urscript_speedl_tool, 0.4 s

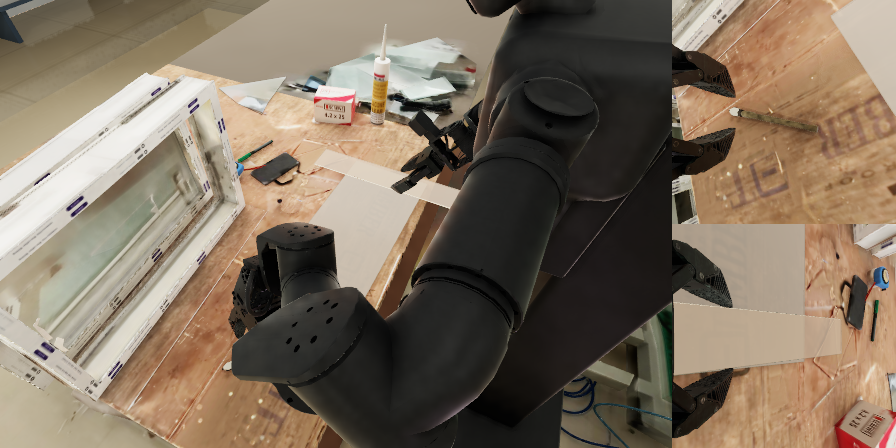R 172 765 844, -57 77 28, 44 0 90, 80. L -178 722 321, -33 94 -8, 58 13 -80, 43. Camera 781, 0 75 66, 100 0 0

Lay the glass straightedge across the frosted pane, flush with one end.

speedl(in_tool([-0.009, -0.007, -0.005, -0.01, 0.00, 0.03]), a=5) # right
rq_move(150) # right
speedl(in_tool([-0.004, -0.002, 0.013, -0.04, -0.07, 0.16]), a=5) # left
rq_move(154) # left
